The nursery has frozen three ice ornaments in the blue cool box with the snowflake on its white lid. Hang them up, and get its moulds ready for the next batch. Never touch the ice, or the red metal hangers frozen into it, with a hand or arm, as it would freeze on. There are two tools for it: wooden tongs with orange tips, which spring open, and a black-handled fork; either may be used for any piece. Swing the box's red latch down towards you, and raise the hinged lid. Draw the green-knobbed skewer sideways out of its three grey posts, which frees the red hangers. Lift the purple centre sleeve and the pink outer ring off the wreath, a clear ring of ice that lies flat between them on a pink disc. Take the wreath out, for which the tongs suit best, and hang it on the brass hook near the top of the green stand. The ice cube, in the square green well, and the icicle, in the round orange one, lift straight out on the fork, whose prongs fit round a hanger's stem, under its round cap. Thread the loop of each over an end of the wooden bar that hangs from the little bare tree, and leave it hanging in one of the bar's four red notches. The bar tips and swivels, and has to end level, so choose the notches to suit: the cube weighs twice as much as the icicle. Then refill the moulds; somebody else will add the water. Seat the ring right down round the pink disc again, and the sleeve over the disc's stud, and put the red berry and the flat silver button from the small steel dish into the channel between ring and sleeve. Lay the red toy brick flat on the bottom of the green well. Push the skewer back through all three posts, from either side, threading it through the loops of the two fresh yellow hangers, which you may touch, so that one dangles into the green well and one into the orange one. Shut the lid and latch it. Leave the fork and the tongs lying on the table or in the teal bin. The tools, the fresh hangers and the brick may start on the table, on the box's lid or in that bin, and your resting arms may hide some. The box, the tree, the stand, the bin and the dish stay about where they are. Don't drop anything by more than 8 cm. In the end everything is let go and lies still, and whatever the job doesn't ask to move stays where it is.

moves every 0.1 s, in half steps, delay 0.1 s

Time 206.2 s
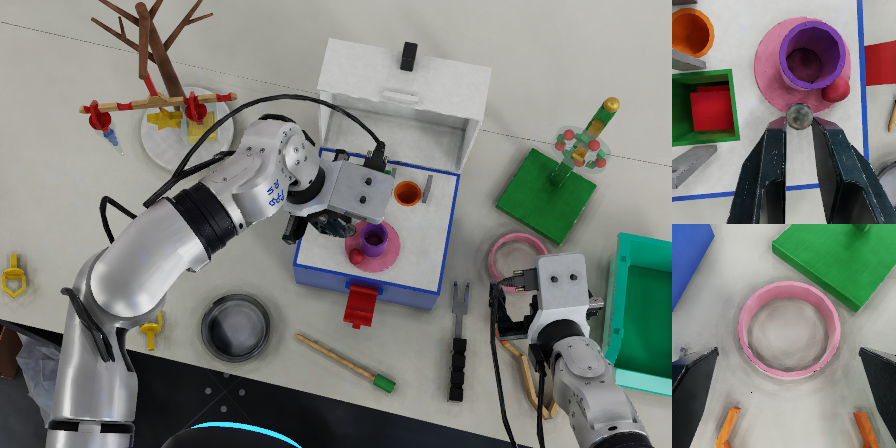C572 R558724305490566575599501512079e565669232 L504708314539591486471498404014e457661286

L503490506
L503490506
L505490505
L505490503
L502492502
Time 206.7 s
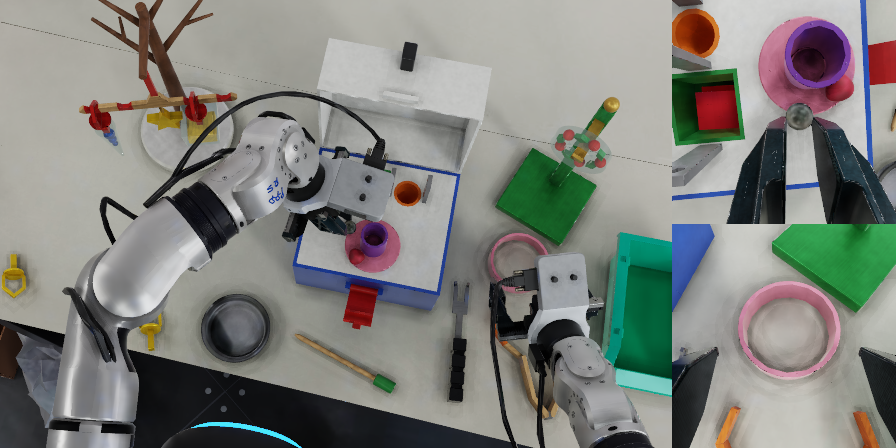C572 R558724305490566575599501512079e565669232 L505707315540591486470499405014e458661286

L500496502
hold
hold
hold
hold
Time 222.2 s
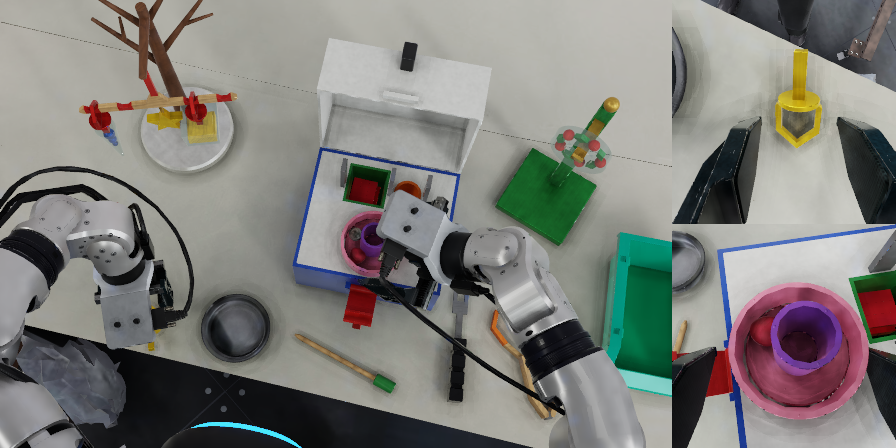C572 R512709310431568526537502593081e557671255 L445731293505595468402499481043e424667277

R501464506507500503500 L502508502
R501464506505500503500 L502508502
R499466506505500503500 L502508502
R499464506507500503500 L502508502
R501464506507500503500 L502508500
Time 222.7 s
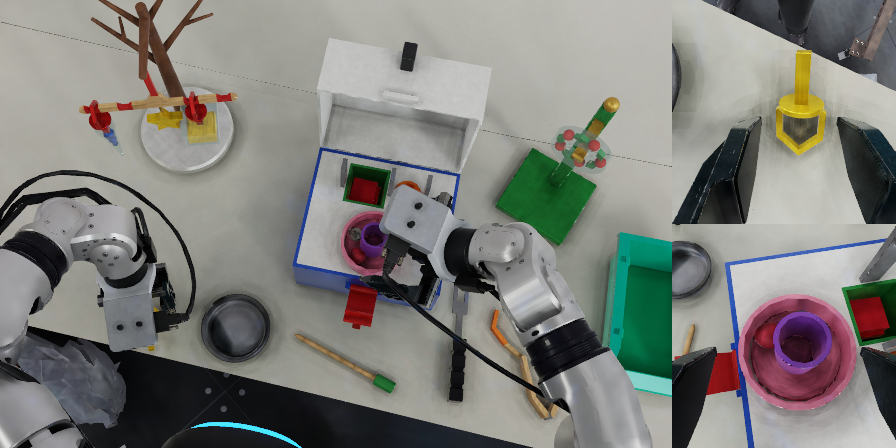C572 R512705309431568526538502593081e557669255 L445733292505595468402499481043e424669277

R499470506507498503500 L500504502
R497476507507498503500
R498480509507500503500
R498480509507500503500 L502500502500498500460
R500482510507500503500 L502500502500498498460
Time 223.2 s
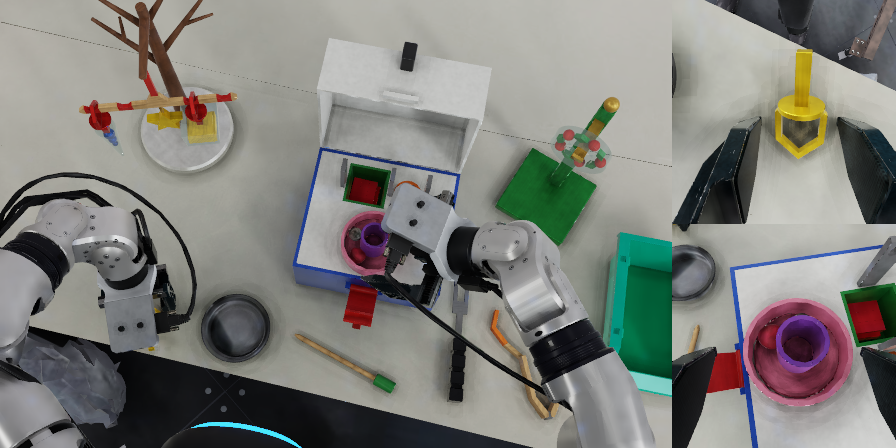C572 R512704309431568526537502593081e557668254 L445734292505595469402499481036e425669278

R500482510507500503500 L500500502500500500471
R499486506 L500500500500500500474
R498490502 L500500500500500500474
R498494502 L500500500500500500474
hold
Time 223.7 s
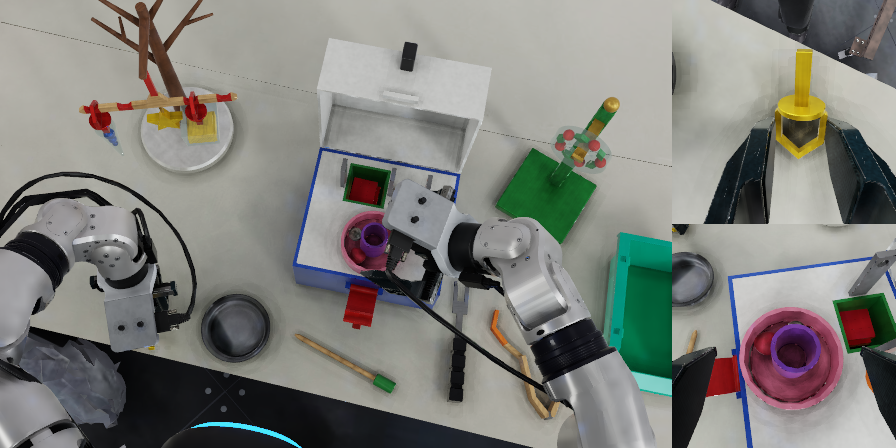C572 R512702310430566527537500593081e557668254 L445734293505595469402499481026e425669278

hold
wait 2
R516490487499502494500 L500476500
R532478476497504486500 L500452500
R540482454496506478482 L504444499500490498490
R538494436491506473482 L506454497498480498490
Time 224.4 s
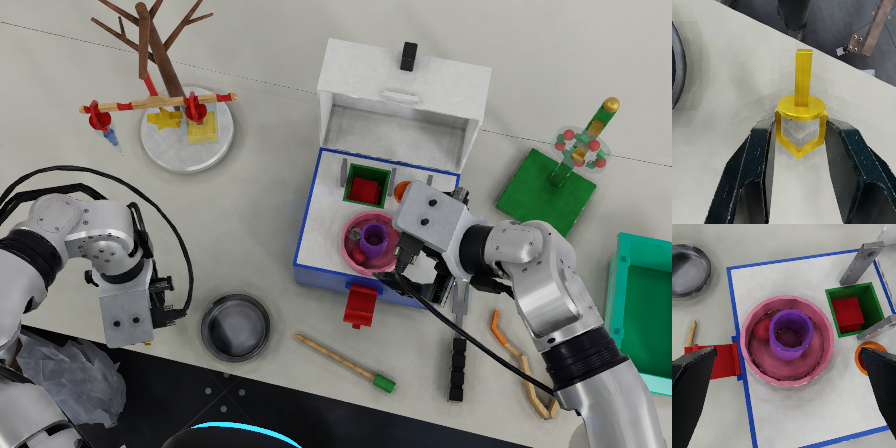C572 R516699308435570529539498592077e559665251 L444729294505595470402499480026e423666277

R531504439492506477491 L504466497498478498490
R518520437488506478479 L506476501498474498490
R509536433485506476480 L505482503498472498490
R508544425483506475490 L505484505500470498490
R500554427483506477489 L503486506500468498490
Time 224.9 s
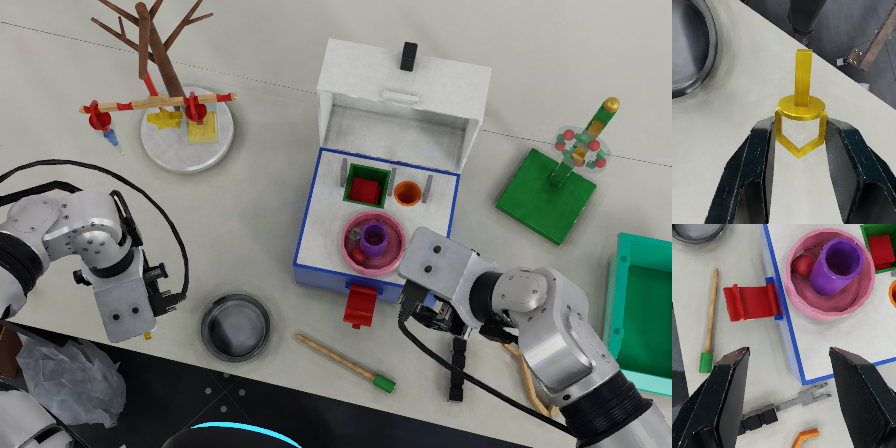C572 R522700294450582527543496590044e563659242 L445723294510595471407498464026e421662274

R495562430481508477490 L503486506500468498490
R493568430479508478495 L505488507500468498490
R499550451482506483500 L505492505500478498490
R495554454483504485500 L505492505500476498490
R493564454482506483500 L503492507500470498490
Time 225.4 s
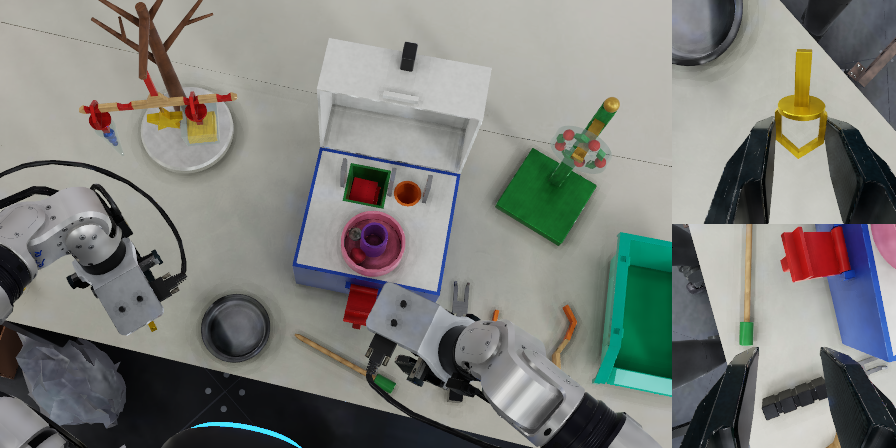C572 R520710282464591521546498589034e563659241 L445721295515595474416498445026e418660272

R491566451483506485500 L503490507500470498490
R496558456483506485500 L503492507500466498490
R497554462485506487500 L506492511500460498490
R501538471488504490500 L506494511500454498490
R506524478491502496500 L507494513500452498490
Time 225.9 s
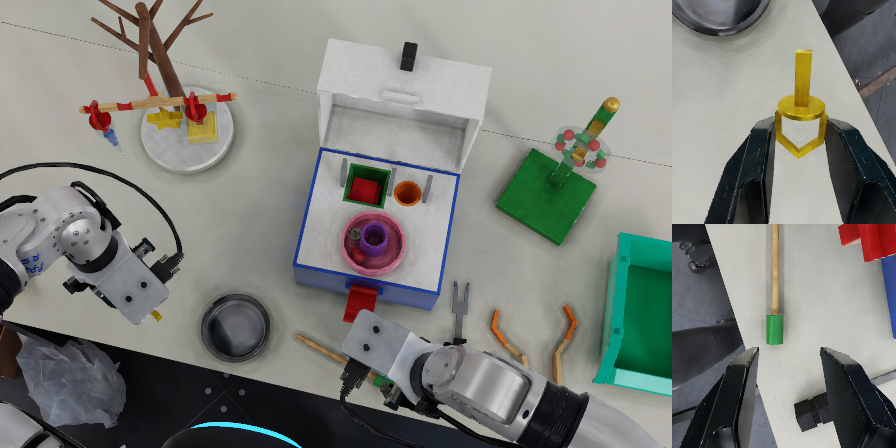C572 R517720276473595515548500588034e562664247 L445720297521595479433498426026e417659270

R508512486495502497500 L504494511500452498490
R506510491 L505496513500452498490
R504510491 L504498511500452498490
R504510489 L504500511498452498490
R502510491 L502502512498452498490
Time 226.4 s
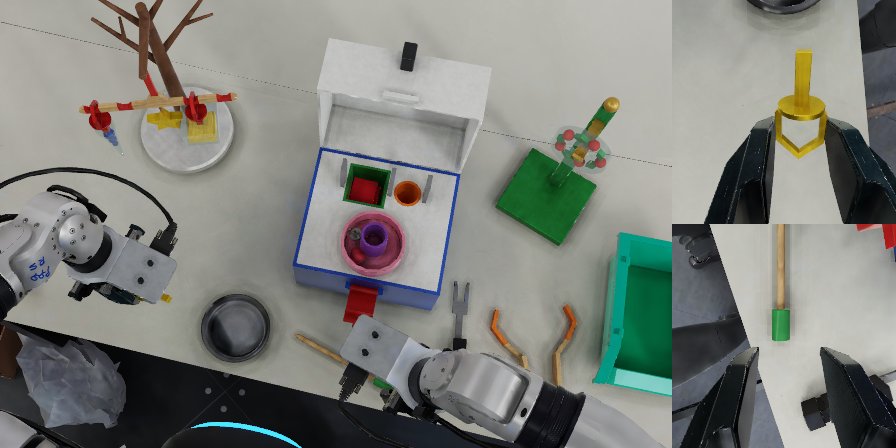C572 R517721274474596514549501587034e561665247 L446719299527595487463498407026e415658267

R501506496 L503504514500452498490e495508493
L500506512500452500490e495508493
L505502517502452500490
L506502519504452499490
L503512516502452500490
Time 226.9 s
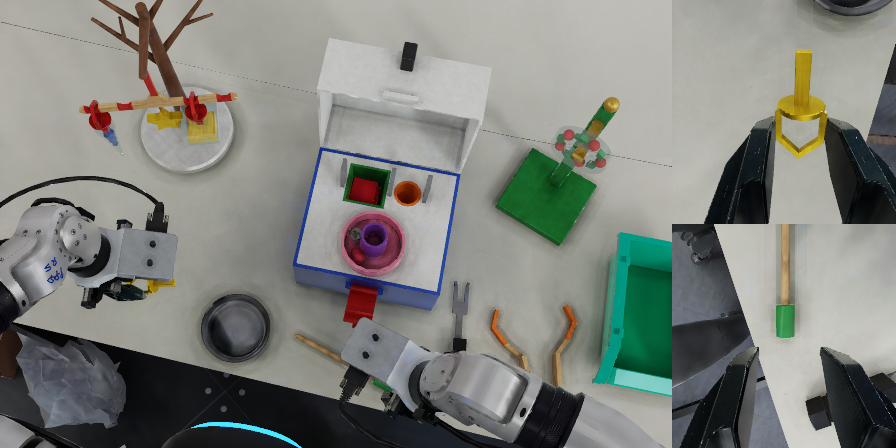C572 R518722274475596513549501587034e561665247 L446721302529596497498498400026e414659267

L504520511502456500490
L504524511502456500490
L504528509502468500490
L503530506500480500490
L503526506500490498490
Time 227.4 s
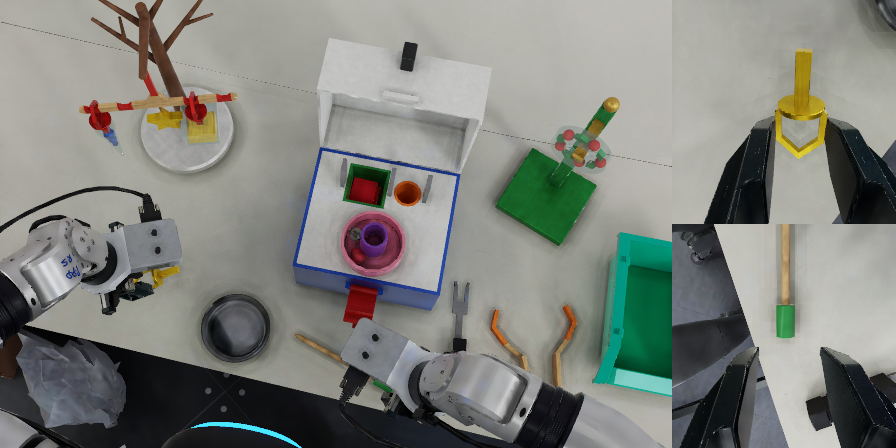C572 R518722274475596513549501587034e561665247 L446727304527596507528499404026e415660268

L501520506502492498490
L503512506
L503510504
L503512504
L502514502
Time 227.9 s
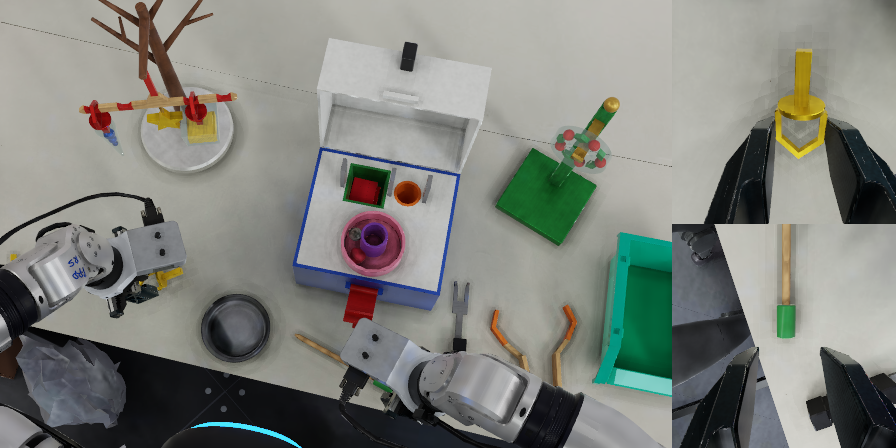C572 R518722274475596513549501587034e561665247 L446731304527596508532499405026e416663269

L502516502
L502512502
L502506502
hold
L500502500500500500518
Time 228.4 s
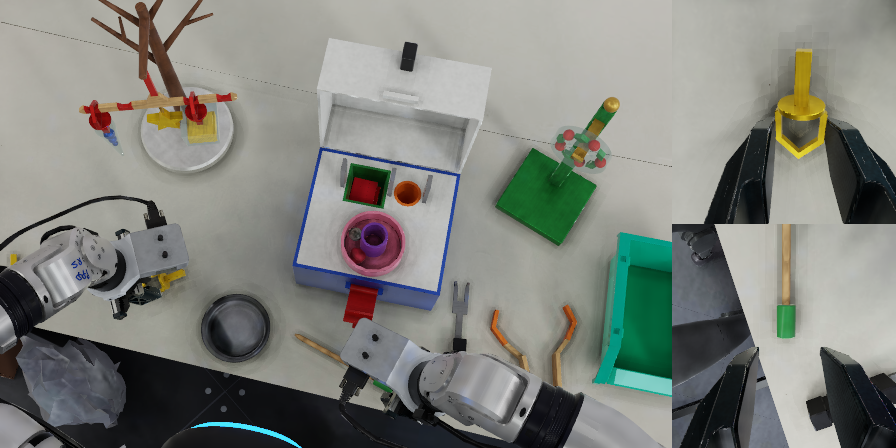C572 R518722274475596513549501587034e561665247 L446734304527596508532499405026e416664270

L500502500500500500518
L502500500500500500514
hold
hold
hold
